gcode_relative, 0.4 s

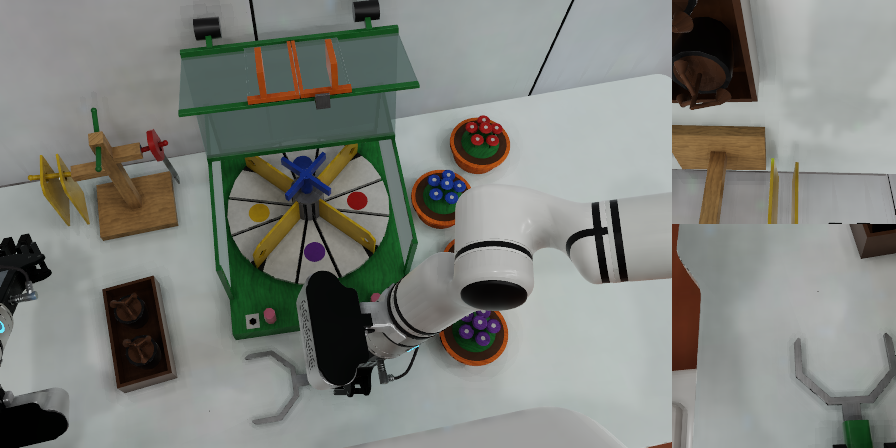R 268 7 35, 2 38 -93, 100 -3 1, 26. L 452 332 116, 81 3 -58, -3 100 0, 12. Camera 103 35 782, 42 -8 -90, -19 -98 0

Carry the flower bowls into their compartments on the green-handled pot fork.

T1 G91 G1 X-0.4 Y4.5 Z-9.2 A0.0 B0.0 C0.0 S27.0
T2 G91 G1 X0.0 Y0.0 Z0.0 A0.0 B0.0 C0.0 S11.6
